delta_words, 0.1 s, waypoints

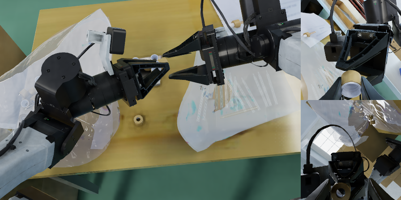R 16 516 284, -96 26 -8, 24 69 -69, 41. L -9 505 274, 89 13 45, 40 -70 -60, 21. Camera 700, -5 92 38, 100 5 0

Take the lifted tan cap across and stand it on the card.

R right 52 up 2 away 8 tipaway 29 cw 2 tipright 15 open 1 L left 22 down 31 near 4 tipnear 10 ccw 3 tipleft 12 close 7
